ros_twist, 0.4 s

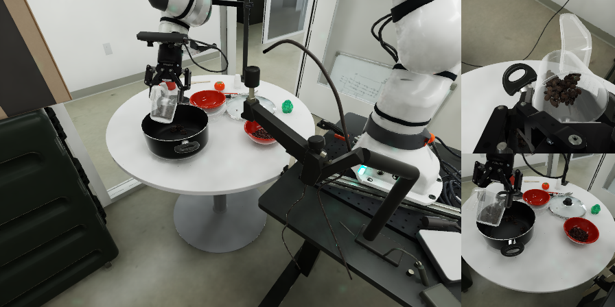R 575 255 224, -31 52 -79, 86 51 1, 81. Camera -37 629 597, 51 -56 -65, -74 -67 0

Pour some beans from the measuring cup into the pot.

twist: {linear: {x: -0.137, y: -0.109, z: 0.001}, angular: {x: -0.40, y: -0.39, z: 0.70}}
gripper: {position: 0.041}
